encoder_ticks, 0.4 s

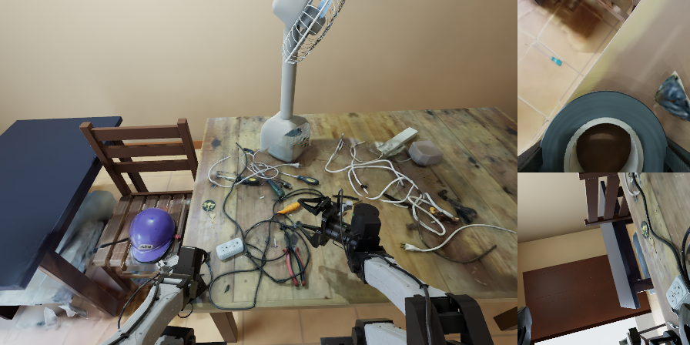R joints 0 68 22 31 -48 86, 315 -103 190, 64 74 -18, -21 -5 -98, 97. L joints -8 57 17 -33 -19 -42, 174 261 15, 31 28 -91, 61 -79 -3, 66. Camera -118 24 820, 70 0 -72, -3 -100 -2
2053,2822,2302,2395,1505,3027,97,1962,2694,2241,1667,1836,1572,66

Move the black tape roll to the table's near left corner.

2053,2822,2302,2395,1505,3027,98,1968,2697,2243,1686,1858,1578,60
